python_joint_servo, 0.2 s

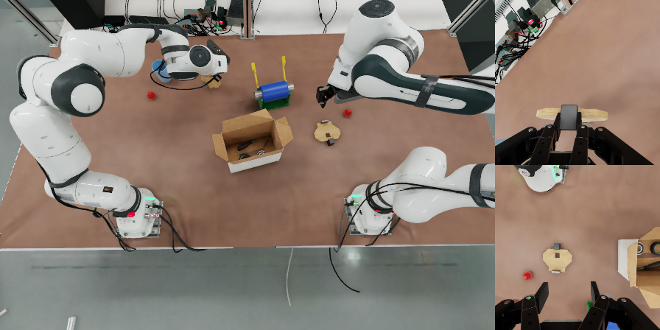R joints 61 -30 -21 -137 -11 105 -146, 311 -294 329, -5 -6 -100, -23 97 -4, 65. L joints -10 26 -23 -113 64 149 -39, 615 195 140, 53 6 -85, -56 -73 -40, 25. Camera -151 9 1051, 30 1 -95, -1 -100 -1
right.servo_j([1.061, -0.518, -0.360, -2.391, -0.191, 1.830, -2.547])
right.gripper.move(0.065)
left.servo_j([-0.177, 0.456, -0.407, -1.967, 1.124, 2.592, -0.689])
left.gripper.move(0.025)

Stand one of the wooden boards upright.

left.servo_j([-0.195, 0.449, -0.427, -1.955, 1.102, 2.434, -0.477])
left.gripper.move(0.000)
